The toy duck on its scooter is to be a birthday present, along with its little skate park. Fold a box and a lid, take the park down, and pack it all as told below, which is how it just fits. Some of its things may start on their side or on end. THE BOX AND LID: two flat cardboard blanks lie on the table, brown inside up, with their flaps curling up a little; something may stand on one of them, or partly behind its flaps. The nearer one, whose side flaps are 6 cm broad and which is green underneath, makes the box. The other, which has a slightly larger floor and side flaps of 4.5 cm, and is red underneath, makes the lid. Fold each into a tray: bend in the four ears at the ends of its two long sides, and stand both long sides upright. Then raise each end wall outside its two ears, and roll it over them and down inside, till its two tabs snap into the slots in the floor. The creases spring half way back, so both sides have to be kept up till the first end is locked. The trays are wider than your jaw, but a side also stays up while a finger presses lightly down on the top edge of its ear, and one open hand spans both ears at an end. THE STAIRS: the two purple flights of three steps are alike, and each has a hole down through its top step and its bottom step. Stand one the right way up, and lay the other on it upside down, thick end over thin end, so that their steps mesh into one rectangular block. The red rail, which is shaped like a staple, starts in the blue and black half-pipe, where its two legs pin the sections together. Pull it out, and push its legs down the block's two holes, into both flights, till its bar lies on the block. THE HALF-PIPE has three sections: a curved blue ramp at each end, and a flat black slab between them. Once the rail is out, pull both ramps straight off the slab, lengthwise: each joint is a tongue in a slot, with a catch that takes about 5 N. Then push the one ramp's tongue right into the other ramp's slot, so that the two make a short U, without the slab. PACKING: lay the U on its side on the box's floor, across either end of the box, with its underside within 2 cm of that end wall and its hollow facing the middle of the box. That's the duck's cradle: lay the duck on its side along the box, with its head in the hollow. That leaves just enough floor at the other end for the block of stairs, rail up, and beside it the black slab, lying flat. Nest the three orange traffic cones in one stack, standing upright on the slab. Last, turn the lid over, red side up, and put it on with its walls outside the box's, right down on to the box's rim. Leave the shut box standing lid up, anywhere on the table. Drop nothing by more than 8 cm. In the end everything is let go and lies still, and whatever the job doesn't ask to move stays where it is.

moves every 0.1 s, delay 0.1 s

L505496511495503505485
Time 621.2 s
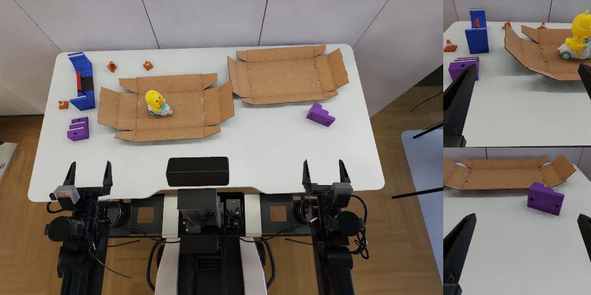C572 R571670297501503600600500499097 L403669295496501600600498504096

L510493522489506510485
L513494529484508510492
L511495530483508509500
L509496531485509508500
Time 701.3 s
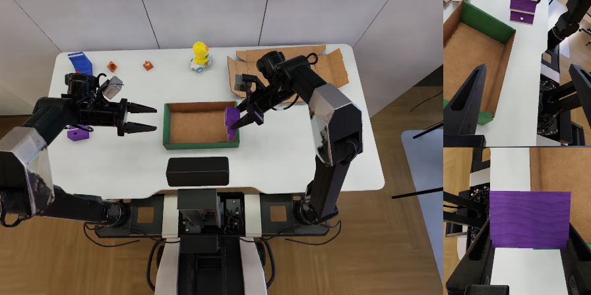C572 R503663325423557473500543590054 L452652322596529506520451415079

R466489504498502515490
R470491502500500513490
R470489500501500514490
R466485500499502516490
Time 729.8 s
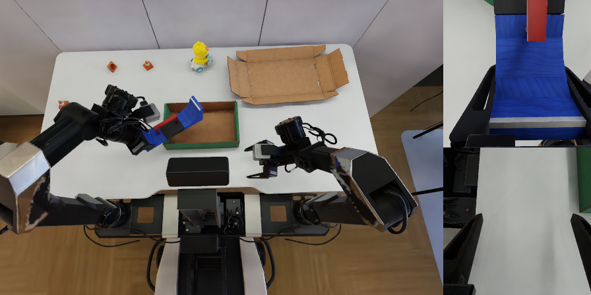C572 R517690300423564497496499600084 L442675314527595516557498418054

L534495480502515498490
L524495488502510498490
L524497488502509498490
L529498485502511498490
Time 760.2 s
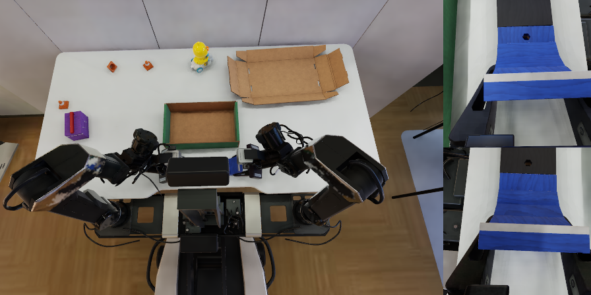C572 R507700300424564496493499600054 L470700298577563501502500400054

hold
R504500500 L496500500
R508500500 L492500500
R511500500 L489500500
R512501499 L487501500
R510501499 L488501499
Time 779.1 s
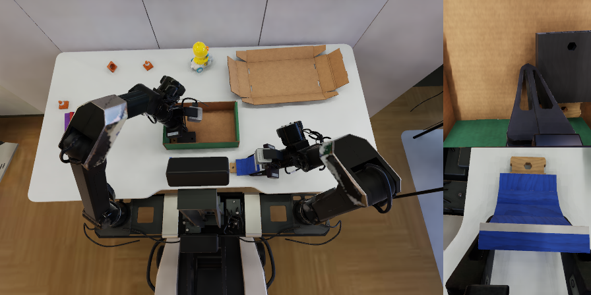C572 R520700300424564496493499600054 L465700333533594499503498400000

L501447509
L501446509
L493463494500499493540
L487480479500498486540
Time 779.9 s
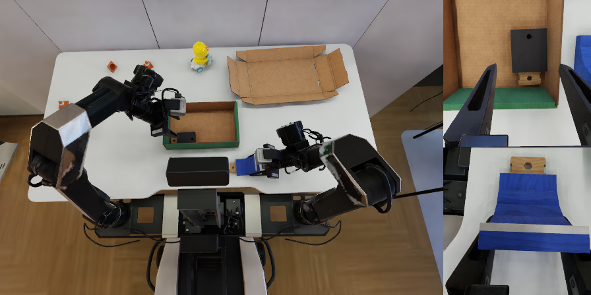C572 R520700300424564496493499600054 L462679325550586499504497400067

L484497467501499488508
L485499466501500488500
L484501464501500488500
L485503464502500488500
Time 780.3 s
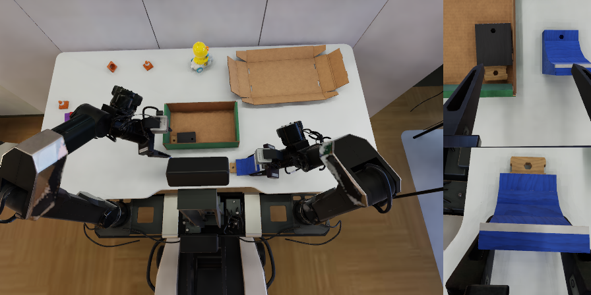C572 R520700300424564496493499600054 L456678312564577500504497400083

L486505464502500489500
L488505467502500490500
L492503478502500493500
L496510490501499497500
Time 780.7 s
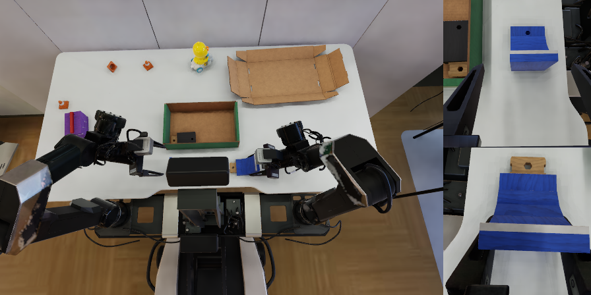C572 R520700300424564496493499600054 L452680299574567501503498400083

L499515498
L499517498
L499515499
L499513499
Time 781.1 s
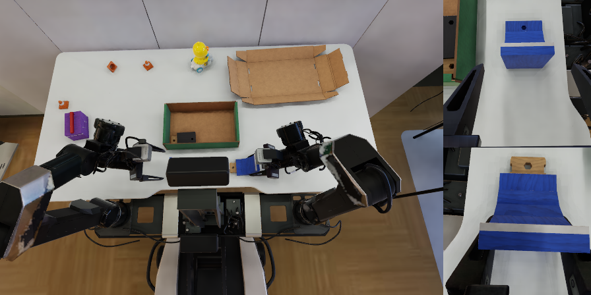C572 R520700300424564496493499600054 L452684297575566503503501400083

L500511499
L500510500
L500510500
L500510499
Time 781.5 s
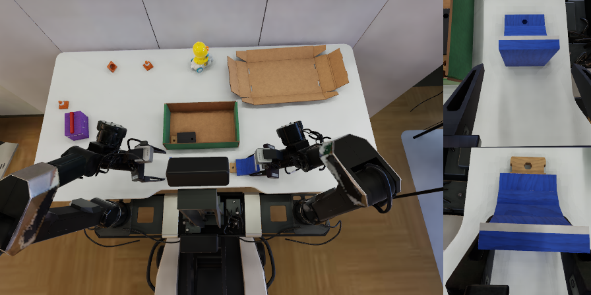C572 R520700300424564496493499600054 L452688298575566503504501400083

L500509499
L499506499
L499503499
hold
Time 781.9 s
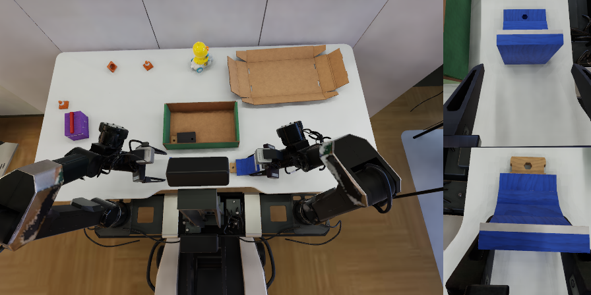C572 R520700300424564496493499600054 L452690297575566503504500400083

hold
L507507500
L514513500
L516517498
L514516497
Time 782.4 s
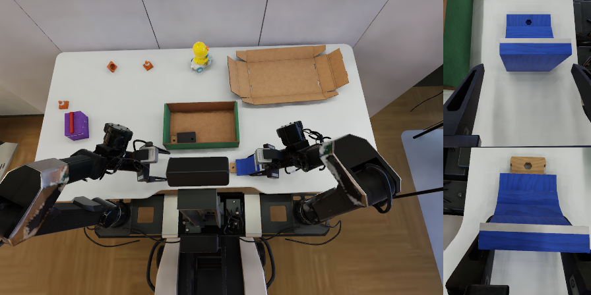C572 R520700300424564496493499600054 L455693298576565504505500400083

L511513497
L506508498
L505507498
L505507499
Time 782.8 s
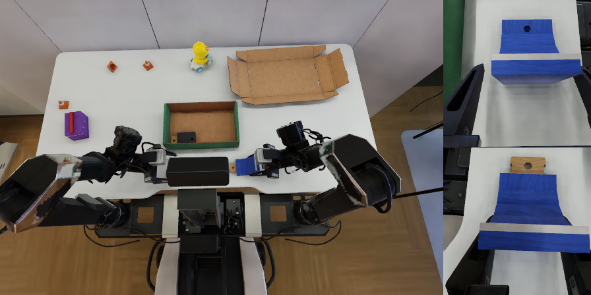C572 R520700300424564496493499600054 L459696298576565503504500400083

L505508499
L505507499
L506507499
L506507499499501501500
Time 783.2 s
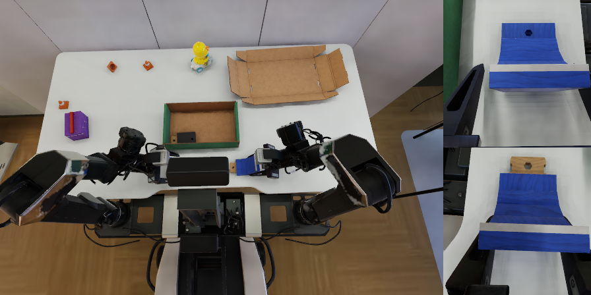C572 R520700300424564496493499600054 L461698298576565503504500400083

L503506499
L501504499499501501460
L500502499500500500460
L500501499500500500460
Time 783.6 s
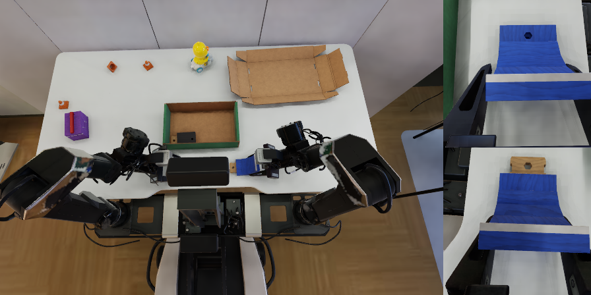C572 R520700300424564496493499600054 L462700298576565502503499400061

L500501500500500500460
L500501500499500500460
L500501500499500500460
hold
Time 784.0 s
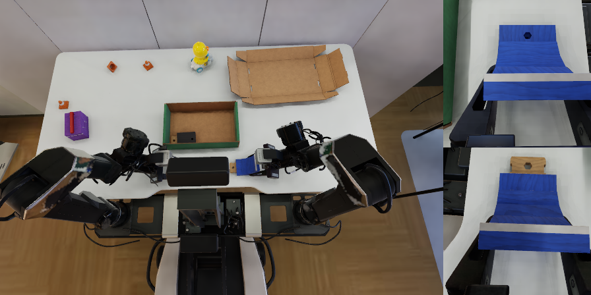C572 R520700300424564496493499600054 L462700298576565502503499400054

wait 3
R496499500 L504499500
R491497500 L509498500
R483497500 L518498499
R478498499 L522499499
R479499499 L520499499
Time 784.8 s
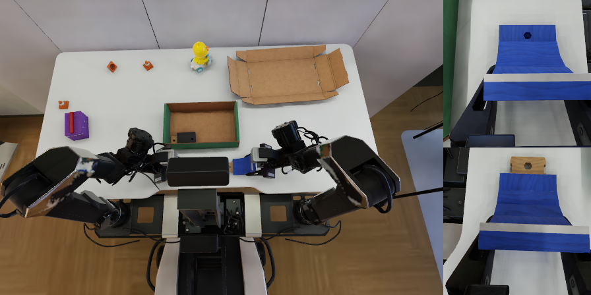C572 R516699300424565496495500600054 L466700298575566502504498400054

R483500498 L517499500
R486500499 L514499500
R488499499 L512499500
R489499499 L510499500
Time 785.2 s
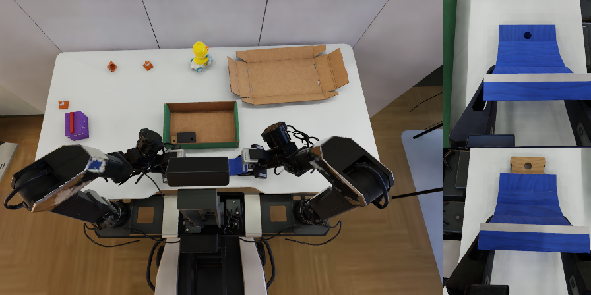C572 R510699300424565496494499600054 L472700298575566501504498400054

R490499500 L509499500
R491499500 L509499501
R494499500 L507499501
R494500499500500501490 L506500500
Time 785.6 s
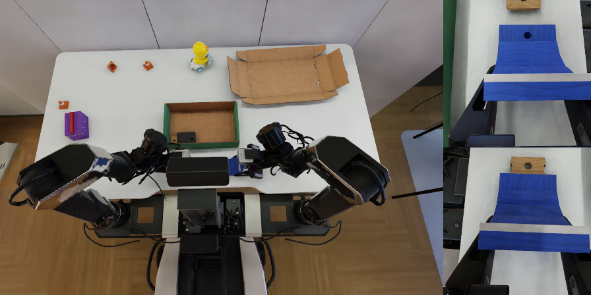C572 R507699300424565496494499600054 L475700298575566501503498400054

R494501500 L505502500
R496502499 L504501500
R499501498
R500500498
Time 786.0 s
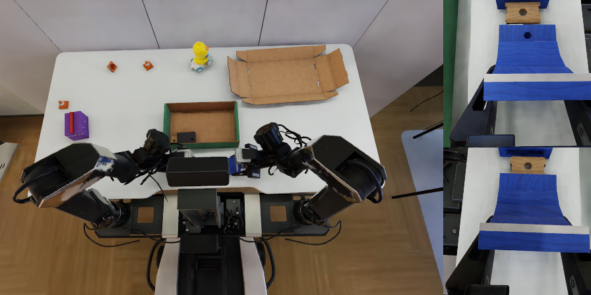C572 R505699300424564497494499600054 L477700298576565502503499400054

hold
hold
R500501498
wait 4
R500500498 L501501501500499501490
R497500498 L504501501
R494501499 L506501500
R495500500 L504500500
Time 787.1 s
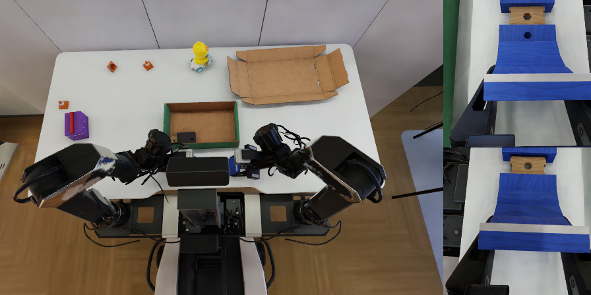C572 R505700299423564496494499600054 L478700299575566502504499400054

R494500501 L505501501
R493500501 L507501502
R495500501 L506501502
R494500501 L506501502
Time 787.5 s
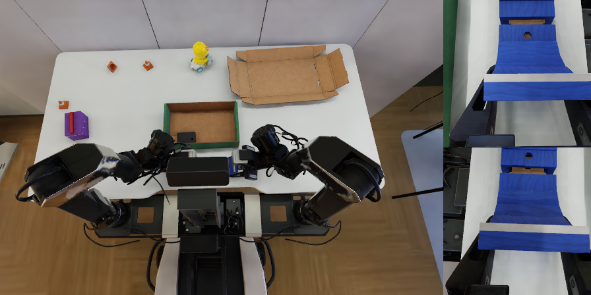C572 R503700299423564496494499600054 L480700298575566502504499400054

R492500501 L507500501
R493500500 L505501501
R500500500500500500490 L500500500
hold
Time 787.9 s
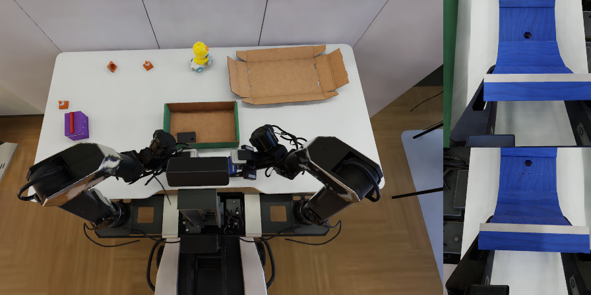C572 R503700299424565497495499600054 L481700299575566502504499400054

hold
hold
R499500501500500500525
R499500501500500500525
R499500501500500500521
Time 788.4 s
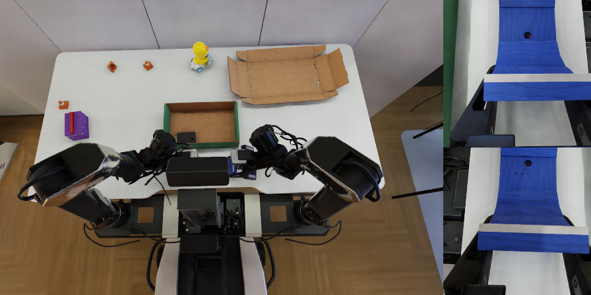C572 R503700299424565497495500600065 L481700299575566502504499400054

R499499501500500500505
hold
hold
hold
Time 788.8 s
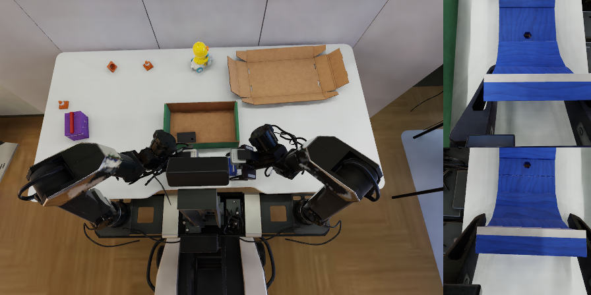C572 R502699300424564497495499600078 L481700299575566502504499400054

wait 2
R511490500
R523480500
R528471504
R517480505
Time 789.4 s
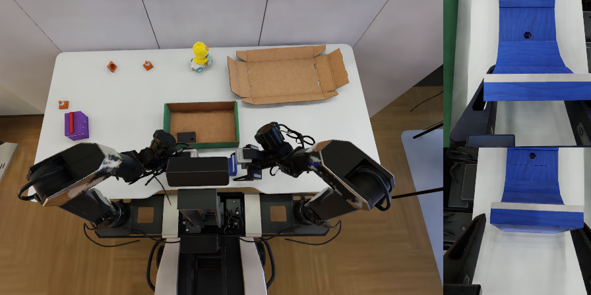C572 R508696299424565495494501600078 L481700299575566502504499400054

R507481507507498498500 L500481500498498498490
R503479508512492494500 L500463500496495497490
R497475515515491493500 L501457501494491492490
R492477520515491492500 L505457504494488486490
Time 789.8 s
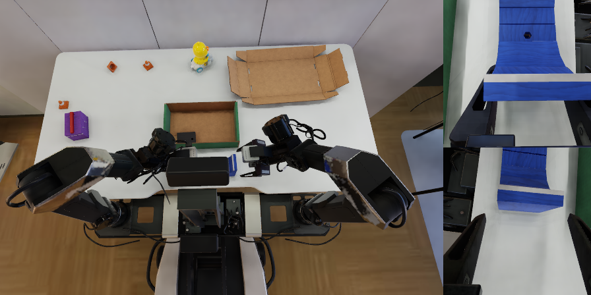C572 R511688301428569497487491599078 L480695298574567501510491401054

R490480520514490492464 L504464506493487486490
R490482520513490492464 L503468507493487487490
R490483521514490492478 L503471514493487487490
R490484519513490492495 L503472519493487487490
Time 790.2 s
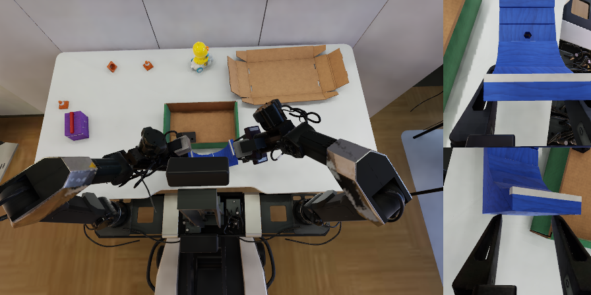C572 R508680310436577504472472592046 L481685299582557508526475407054

R489484517513490492500 L504475525493486486490
R488484515512489492500 L505475529494485486490
R487484513511488492500 L505477532495484486490
R484484513511487493500 L506477533495484486490
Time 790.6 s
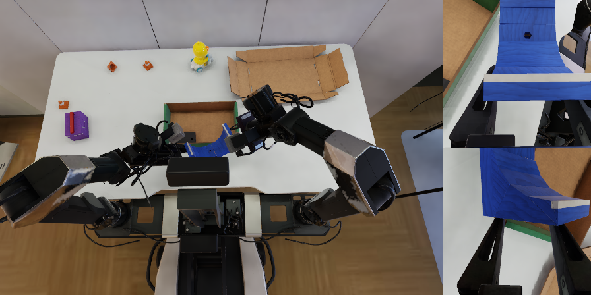C572 R506674319447583515457458580043 L481680305587547515538456419054

R482483511511486494500 L506477535496483486490
R481483509510486494500 L506476537496482486490
R479483507509486495500 L506475538496482486490
R477484505508485495500 L504475540496481486490
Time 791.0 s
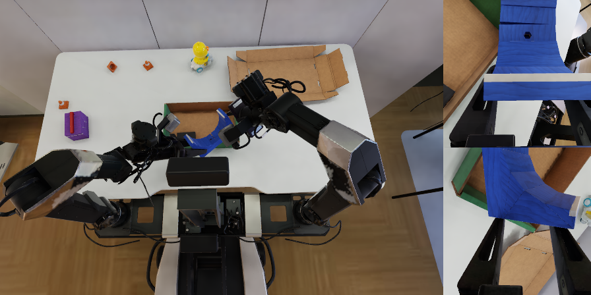C572 R504667329457586528442450564043 L482678312589539524544439435054

R475484502508484495500 L503476542496480487490
R474485499507482495500 L502477543496480487490
R473486494505482496500 L501478543496480488490
R473489490503483497500 L499480541496481489490
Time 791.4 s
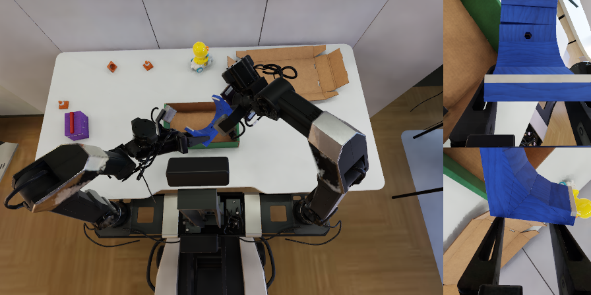C572 R502661340465584541429448548043 L484674319589531534545425451054

R473493484501483498500 L498483537497482491490
R476499477497486500500 L496485531500486494490
R479503475496486498500 L496485528501488494490
R495497501504495496500 L501487512500496494490
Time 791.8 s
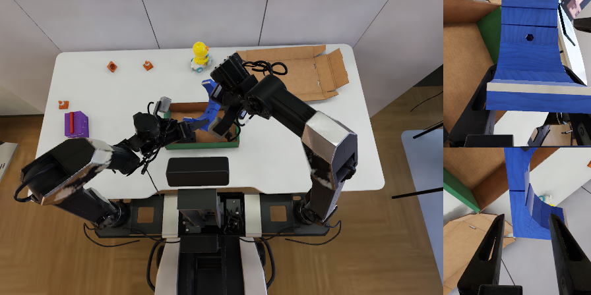C572 R494658336461584537421449533043 L483672330582528549548419466055

R498495509505498497500 L502488509499496495490
R498496508504498498500 L502488509500496495490
R498496506504497497500 L502488508500496495490
R498496506504497497500 L502488508499496495490
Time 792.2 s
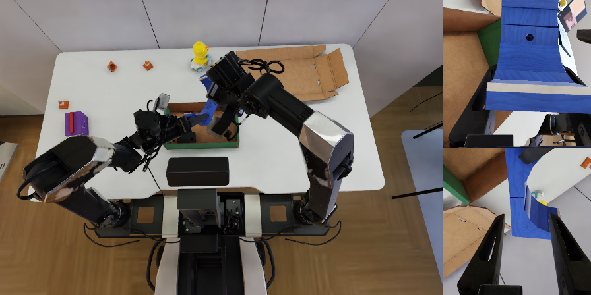C572 R493656338462583540418450526043 L483671333580526553546416472055

R498497505503498498500 L502488507500497496490
R499499503 L501489504502499497490
L501490502502500497490
L501491501502500497490
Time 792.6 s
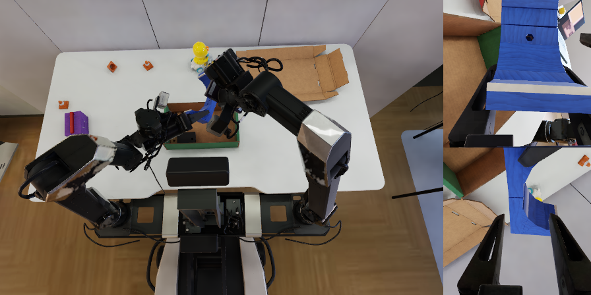C572 R492654340462583542416450523043 L483670335579526555545414476055

L501490501503500498490
L500491501503500498490
L500491501502500498490
L500492501
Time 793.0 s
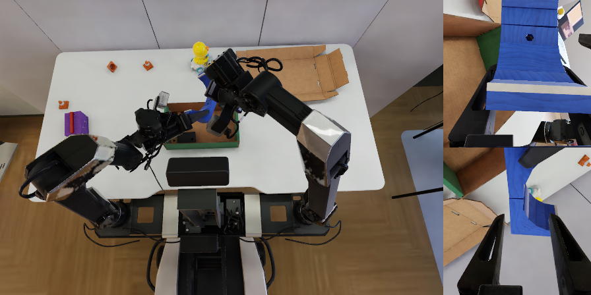C572 R492655340463583542416450523043 L484670335579525556544414476055

L500494500
L500496500
L500497500
hold
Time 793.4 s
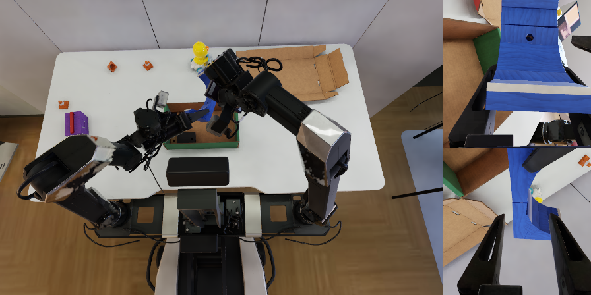C572 R492655340463583542416451523043 L484668335579524556543414475055

hold
hold
hold
R499509504502500501500
R498515506
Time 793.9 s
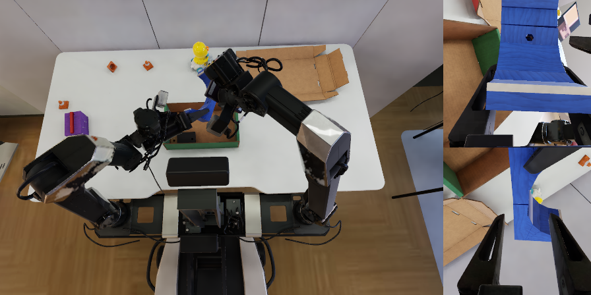C572 R492655340462582543416450522043 L484668335580523556543413475055

R499519505501500500500
R501512503
R500509503501500500500
R499508504
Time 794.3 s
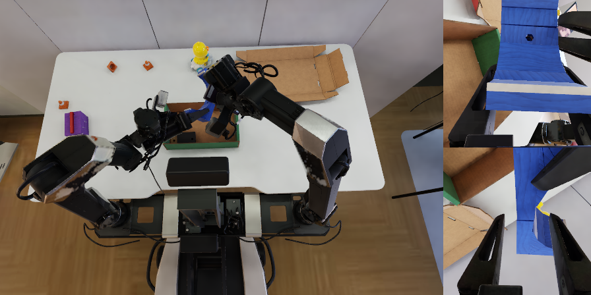C572 R491660342462581544416449521043 L484668335580523556543413475055

R499508504501500500500
R499508504
R499508504501500501500
R499509504
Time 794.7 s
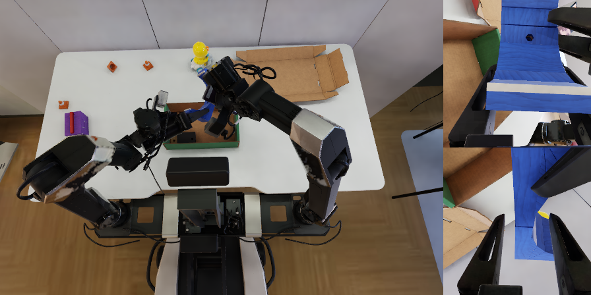C572 R490662343461580546417448519043 L484668335580523556543413475055

R500509503501500500500
R501506502
R502504501500501500460
R502501501499501500460
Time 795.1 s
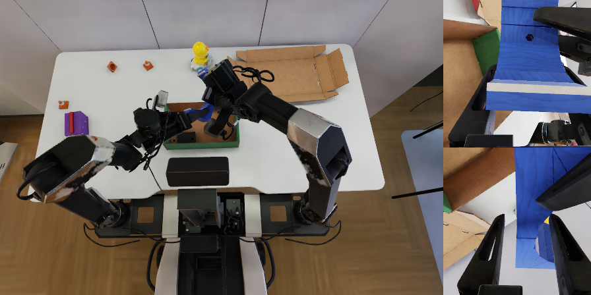C572 R489665344460579547417447518035 L484668335580523556543413475055

R501500501500501500473
R501500501500500500486
R501500501500500500486
R502500501500501500486
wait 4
L500500500500500500518
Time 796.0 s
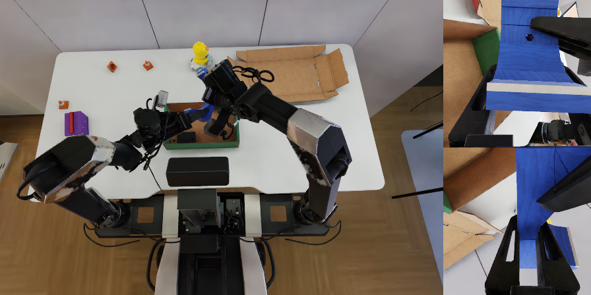C572 R489665344460579546417447518016 L484668335580523556543413475055

L500500500500500500518
L500500500500500500515
R497498499 L500505499
R496498498 L500505499
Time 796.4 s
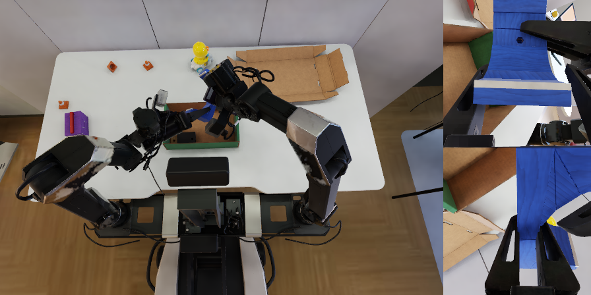C572 R490666345462580546416449520016 L484666336580522556542413473071

R497498499 L499504500
R497498499 L500504500
R499498499 L492500495
R499498499 L485497490
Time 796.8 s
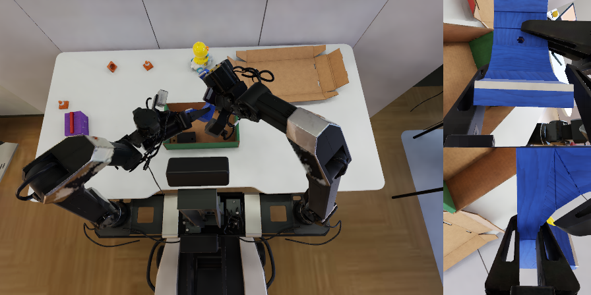C572 R490666345462580546416449519016 L484667335580522556543413474071

L483495489
L489494493
L491496494
L491497494
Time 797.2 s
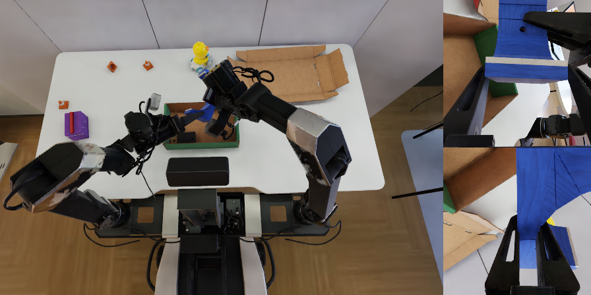C572 R490666344461580546416448519016 L479666332580523556543413474071

L491497495
L492497495
L493497495
L493498495
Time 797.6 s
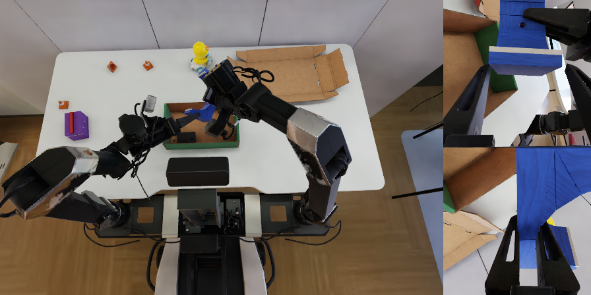C572 R490666344461580546417448519016 L476665330580523556543413474071

L493497496
L494498497
L497499498
hold
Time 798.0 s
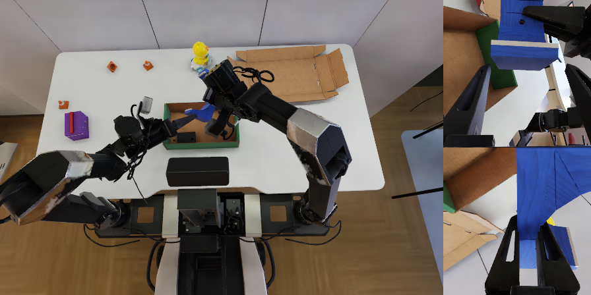C572 R490666344461580546417448519016 L474664329580523556543413474071

hold
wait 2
R504504498497497496490 L485499496499499505500
R507507495495494491490 L470499492498497511500
R508508496495494491490 L469493493499496510500
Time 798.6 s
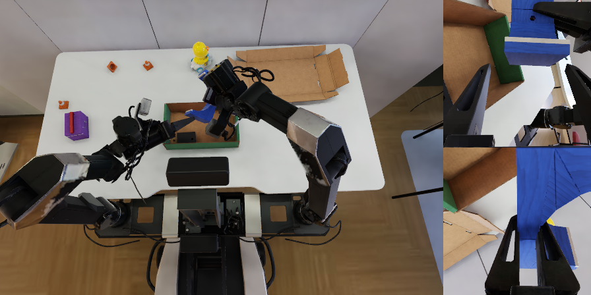C572 R490666343463582544414452518016 L471667327578530556549416477071

R509509497494495491490 L469488493500497509500
R510510496494494489490 L465491493499496511500
R508509497494495490490 L468491494499496509500
R508509497494495491490 L469490493500496509500
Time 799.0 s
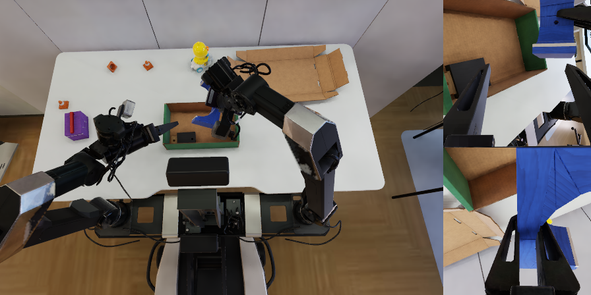C572 R493669341471589535407465512016 L458666324569544557563424482071

R510510497494494490490 L466493492499496511500
R510509497495495490490 L470493493499496509500
R509510496494495490490 L469493494499496509500
R510510495494494489490 L466495492499496511500
